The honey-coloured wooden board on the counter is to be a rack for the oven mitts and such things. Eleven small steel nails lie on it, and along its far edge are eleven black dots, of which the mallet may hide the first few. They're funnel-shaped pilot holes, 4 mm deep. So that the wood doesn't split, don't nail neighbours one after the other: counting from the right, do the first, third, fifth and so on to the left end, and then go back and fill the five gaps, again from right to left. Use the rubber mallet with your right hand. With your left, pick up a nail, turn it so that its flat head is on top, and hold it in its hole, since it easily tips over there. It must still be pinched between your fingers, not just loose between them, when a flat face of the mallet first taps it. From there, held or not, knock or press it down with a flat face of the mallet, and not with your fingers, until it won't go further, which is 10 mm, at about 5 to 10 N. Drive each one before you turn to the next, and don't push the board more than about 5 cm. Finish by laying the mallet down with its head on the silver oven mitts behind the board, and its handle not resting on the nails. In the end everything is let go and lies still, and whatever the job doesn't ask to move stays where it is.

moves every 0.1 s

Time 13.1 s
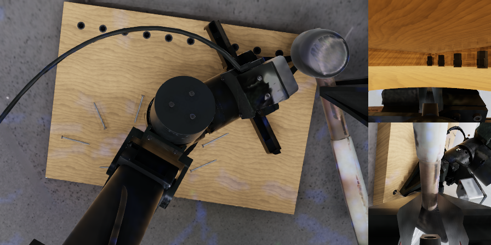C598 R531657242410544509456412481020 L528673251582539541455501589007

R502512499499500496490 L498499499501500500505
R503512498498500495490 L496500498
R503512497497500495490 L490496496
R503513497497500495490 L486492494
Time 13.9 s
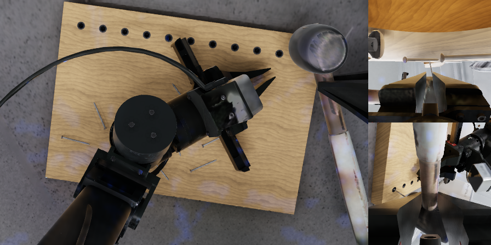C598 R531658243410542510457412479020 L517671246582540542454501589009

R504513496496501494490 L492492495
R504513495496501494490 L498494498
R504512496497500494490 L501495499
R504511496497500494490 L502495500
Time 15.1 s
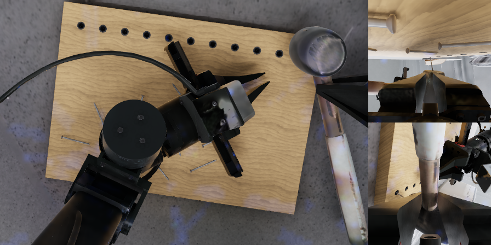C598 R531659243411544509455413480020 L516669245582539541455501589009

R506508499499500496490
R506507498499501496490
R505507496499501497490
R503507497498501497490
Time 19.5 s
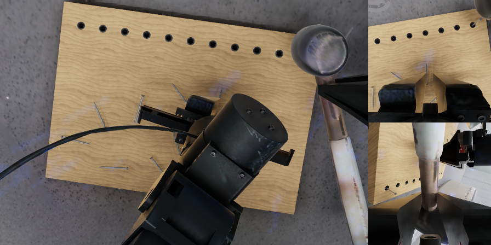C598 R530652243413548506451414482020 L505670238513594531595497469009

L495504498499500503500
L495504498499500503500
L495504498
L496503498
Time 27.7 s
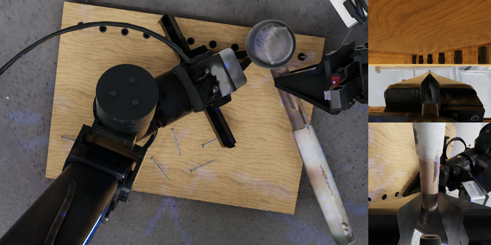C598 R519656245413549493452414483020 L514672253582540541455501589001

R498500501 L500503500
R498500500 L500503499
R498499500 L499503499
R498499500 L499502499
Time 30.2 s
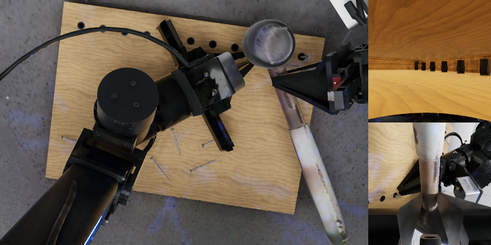C598 R518657245410543494458411482020 L513675251581542541454502589009

R504513499499500494490 L486487497503500499500
R504513499499499494490 L483484495503501499500
R504513499499500493490 L481481495504502498500
R505513497498500493490 L482482494504502498500
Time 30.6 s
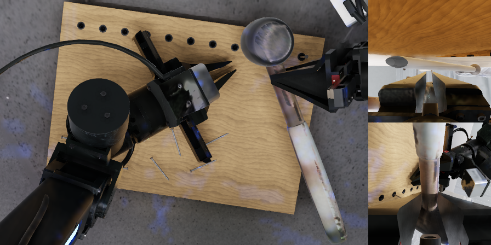C598 R518657245410542494459411482020 L505673248580543541453503588009

R505514497498500493490 L484483495504501498500
R505513497498500493490 L493486499504501498500
R505513497498500493490 L499488502504502497500
R505513497498500493490 L501489503504502498500
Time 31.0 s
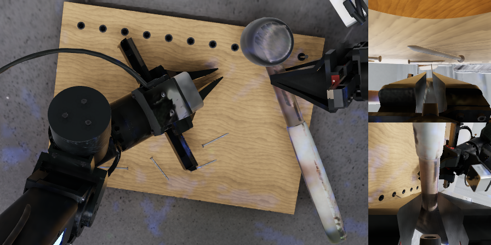C598 R518658245410543494459411481020 L502672246581543541454503589009

R505512497498500493490 L501489503504501498500
R505511497498500494490 L501490503504501498500
R505509498499500495490 L501490504504501498500
R504506499499500496490 L501492503503501498500
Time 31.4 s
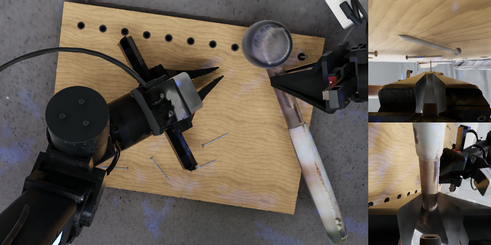C598 R518659245411546493456412482020 L502670247581541541454501589009

R503504500 L500495501
R502504500 L500498500
R502504500
R502504500
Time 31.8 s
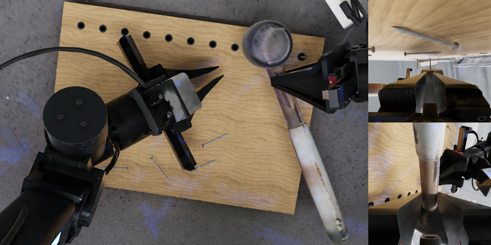C598 R518659245412546493455412482020 L502669247582540541455500589009

R502504500
R502493500 L496496498504501511500
R502482500 L492492496508502522500
R501477500 L489495494511507536500
R498473501500500504490 L485502491511511546500
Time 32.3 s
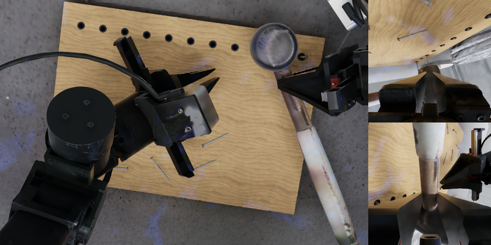C598 R521659244417554492447417484020 L500664246569558543464477590009

R509471500501500507490 L483508488510517550500
R520470499502501509490 L482511486508521550500
R524473500503501511490 L482512486506526549500
R517475502505500514490 L482510487504528547500
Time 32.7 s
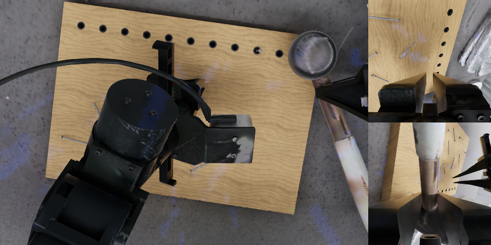C598 R532658241419558490443419488020 L496664244536586537511457590009

R502476504506500514490 L483510488501531545500
R491476506506501514490 L483513488499532545500
R487477508505502513490 L484515487496533542500
R487476508505502513490 L485515489495533540500
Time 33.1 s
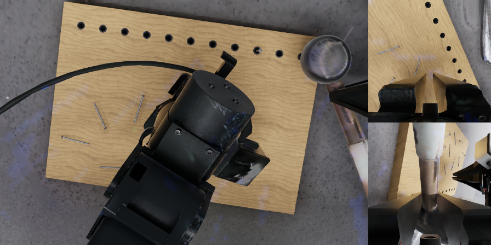C598 R535658240419557489444418486020 L493667242500596529563477574009

R487476509505502513490 L487515491495526531500
R487476509505502513490 L489514493495520524500
R487477509504502512490 L492509495496510514500
R488478508503503512490 L494504496498504507500
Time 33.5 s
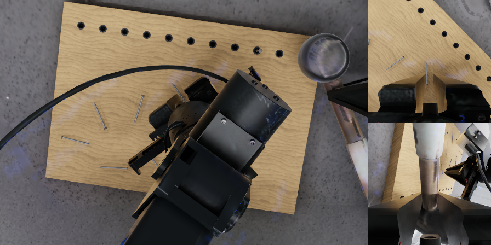C598 R534656241417555490447417484020 L491671241483595527581497559009

R490482506502502510490 L496502497498501503500
R493488505501502508490 L496502497
R495492503501502506490 L496502496
R497495502501501504490 L496502496
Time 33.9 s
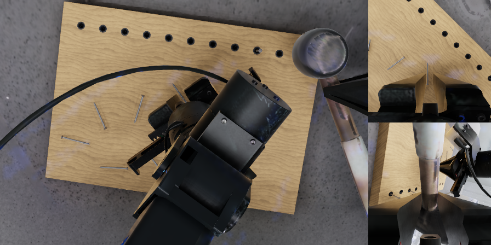C598 R532653242414550492452414484020 L491671240483595527581498558009

R499497502 L497502497
R499498501 L498501498
hold
hold
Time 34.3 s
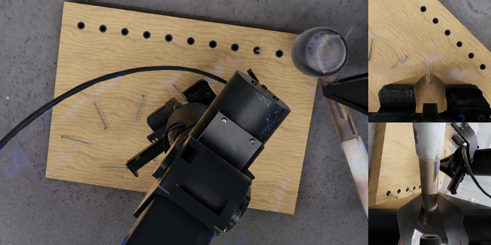C598 R532652242413549493453413484020 L490671240482595526581500558009

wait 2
L500503500
L500506500
L501505501
L501505501
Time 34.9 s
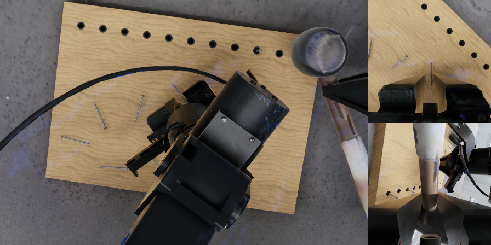C598 R531652242413549493453413484020 L490673239482595525581501558009

L501506502
L501506501
L501505501
L501503501501500500491
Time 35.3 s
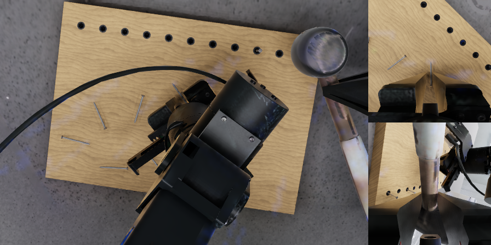C598 R531652242413549493453413484020 L490674239481595525581501558005

L501502502501500500491
L501502501
L502502501
L502502501
L502502501
L501502501
L502502501
L502502501
L501502501
L501502501
L502502501
L502502501
L501498500
L501493500
L502490501502491490500
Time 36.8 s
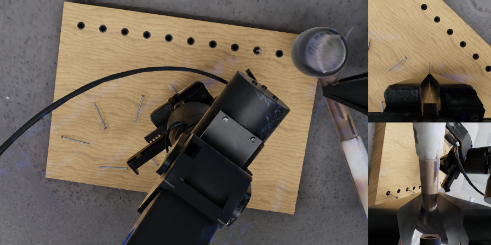C598 R531652242413549493453413484020 L490674240481595526581500559001

L503488502504483481500
L506485507506472470500
L508485511507465463500
L511485514505463459500
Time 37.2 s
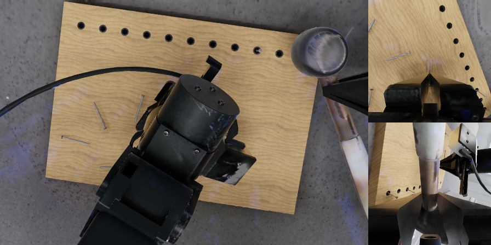C598 R531652242413549493453413484020 L489671241506595530551471581001

L515485517504464456500
L515486518502466454500
L515485520500467452500
R492497502 L517484522497471450500
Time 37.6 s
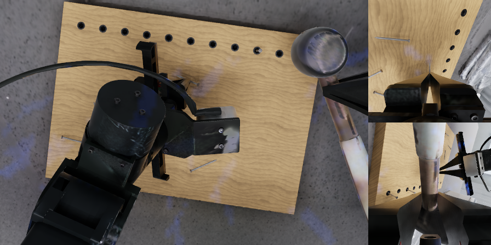C598 R531652242413549493453413484020 L492670245540581542491458590001

R483493504 L518484523496474448500
R472496506 L517488521493479449500
R465500506 L516488520492484450500
R471504506 L514489518493490459500
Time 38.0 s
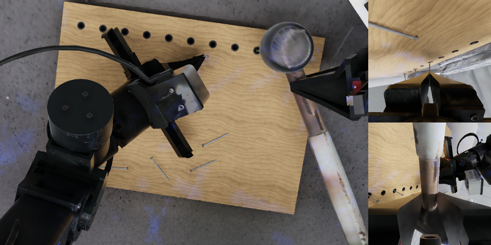C598 R521651244413549492453413483020 L497671252569552550449486585001

R479504507 L512491513494495468500
R491503506 L508491508498498482500
R497502504 L504491504500499492500
R499502502 L502492503
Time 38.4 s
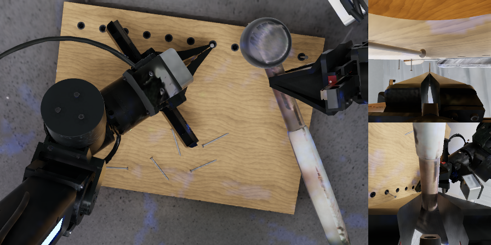C598 R517652245413549493453413484020 L500670254577538551444501583001

R500502501 L501495502
L501495501
L501495501
L501496501
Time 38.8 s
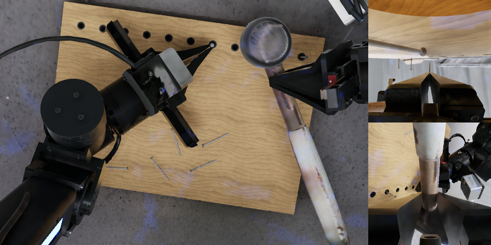C598 R517652245413549493453413484020 L500670254577538551444502583001

L501496501
L501497501
L501498501
hold
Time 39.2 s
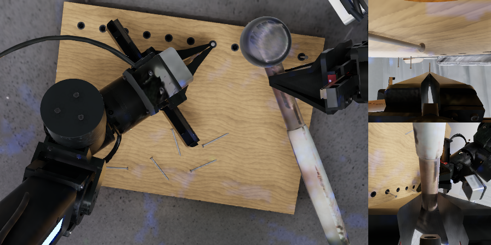C598 R517652245413549493453413484020 L500669255577537552444501583001

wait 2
R495500501 L500502500
R490500502 L500505500
R483500502 L500508500
R479501502 L499511499
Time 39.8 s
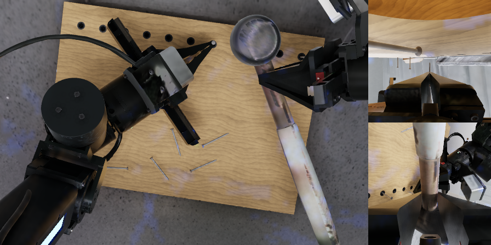C598 R513652245413549493453413485020 L500670255577537552444501583001

R486500502 L499508499
R489501504 L499506499
R491503504 L499506499
R489504504 L499507499
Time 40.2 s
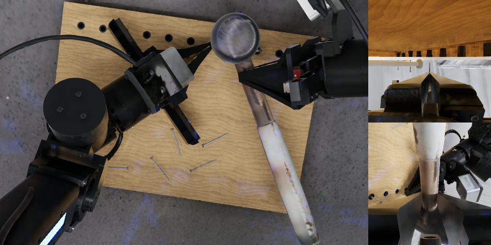C598 R508653246413548493453413485020 L500671255577536552444501583001

R491503503500500500490 L499507499
R494504502 L499506499
R495505502 L499506499
R495505503 L499505499
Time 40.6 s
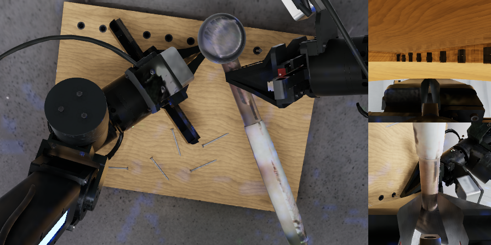C598 R505654246412548492454413486020 L500672255577536552444501583001

R497504502 L499505499
R499505502 L499505499
R500506502 L499504499
R500504501 L499503500
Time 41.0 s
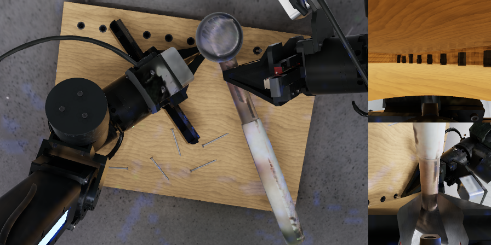C598 R505656246412548492454413486020 L500672255577537552444501583001

hold
hold
hold
hold
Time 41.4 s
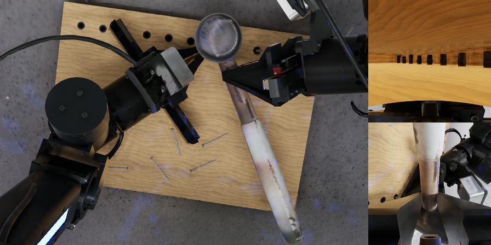C598 R505656246412548492454413486020 L500673255578537552444501583001

R500504500
R501507499
R502508499
R503509499
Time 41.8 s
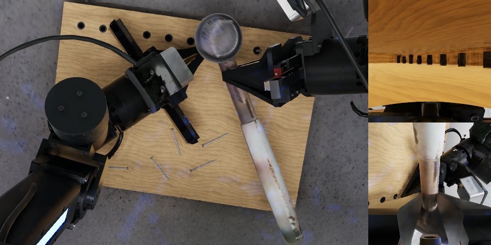C598 R505657246412546492455412485020 L500673255578537551444501583001

R503509499
R503509499
R503510499500500497490
R503510499500500497490
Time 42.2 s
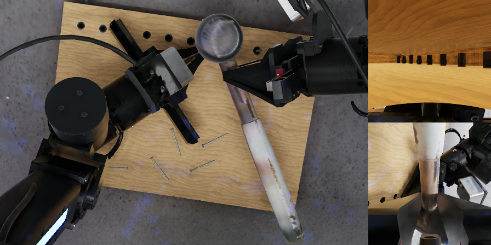C598 R505657246411545492456411484020 L500673255578537551444501583001

R502511499500500497490 L500500499500500501514
R502511500499501496490 L500500499500500501509
R503512500499501496490 L498499498500500500505
R504513499499501495490 L498496498
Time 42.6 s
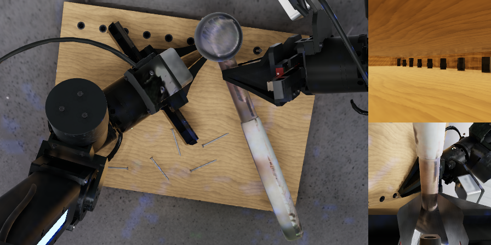C598 R505657247411544493457411483020 L499674254576539552443502582009

R503513499499501495490 L492493495
R503514499498501495490 L488490493
R504514499498501495490 L485486491502502499500
R504514499498501494490 L484484489502502499500
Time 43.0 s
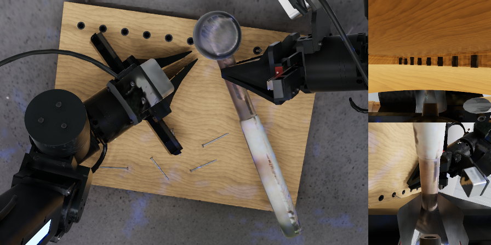C598 R504657247410543493459411482020 L493673251576539552443502582009

R504514499498501494490 L485485489502502499500
R505514499498501494490 L487488490502502499500
R505514498498501494490 L493491494502502499500
R505514497497501494490 L499493498502502499500
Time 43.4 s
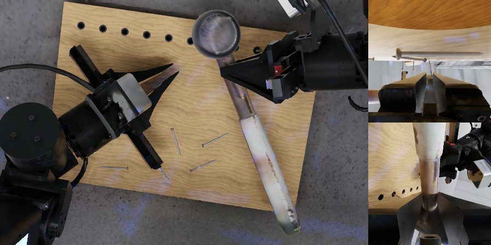C598 R504657247410543493459411481020 L489671248576539552443502582009

R504513497497502494490 L502493500502502499500
R504512498497502494490 L502494500
R504510499498501495490 L502494500
R504508499499501495490 L502494500
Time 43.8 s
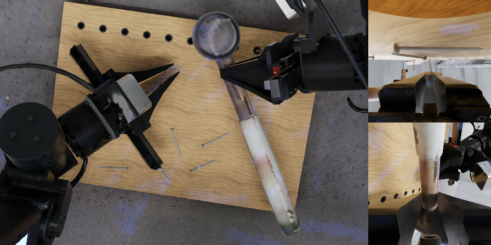C598 R504658247411545492457411482020 L489670248577538551444502583009

R504508499499501496490 L501496500
R503507500499501497490 L501498499
R503506500499501497490
R503506500499501497490
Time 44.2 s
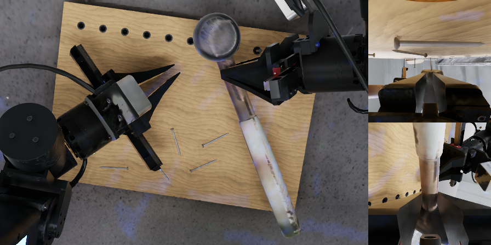C598 R504659247411545492457412482020 L489669247577538551444502583009

R503506500499501497490
R503505501499501497490
R503505500500501497490
R503505501
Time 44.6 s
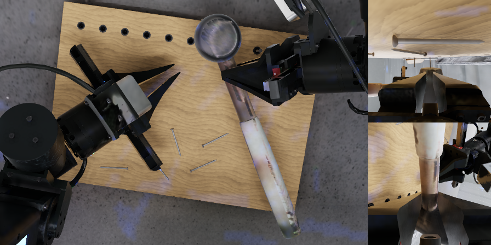C598 R504659246411546492456412483020 L489669248577538551444501583009

R502503501
R502503501
R502503502
R502492502 L495496493495499510500
R502481501 L489492485489498520500
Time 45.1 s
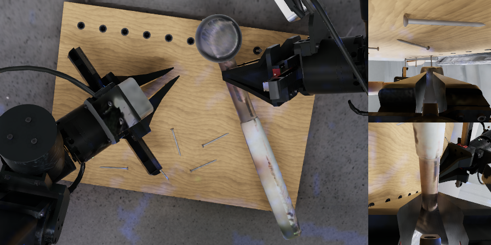C598 R505659246413549493453413483020 L489666246574544550444500583009

R501477501 L483495473484500535500
R498472502501500503490 L477505460479503545500
R506474502502499507490 L474511451478509550500
R514475501503498509490 L472513449479513551500
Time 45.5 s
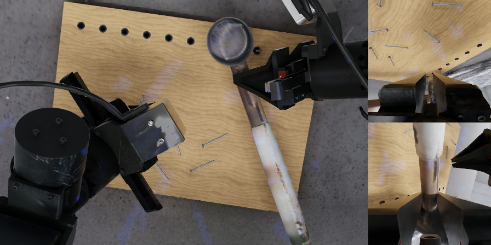C598 R510659245418556492445418488020 L483663234542585532453490588009

R509475502504497510490 L473513451481518550500
R496473505506497512490 L474511455483522549500
R489474505506497512490 L475512462484524545500
R488474506506498513490 L476512466485525542500
